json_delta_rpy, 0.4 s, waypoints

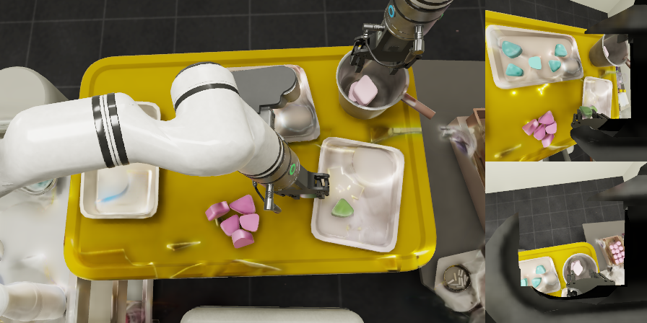R 478 -161 105, 10 1 -99, -8 -100 -2, 44. L 297 -55 53, -1 -34 -94, -6 -94 34, 31. Camera 164 4 700, 27 6 -96, 0 -100 -6

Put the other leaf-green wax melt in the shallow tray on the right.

{"right": {"position": {"x": 0.1, "y": 0.1, "z": 0.1}, "grip": 0.71}, "left": {"position": {"x": 13.6, "y": -33.4, "z": -6.8}, "rotation": {"roll": -3.0, "pitch": -21.1, "yaw": -14.8}, "grip": 0.00}}
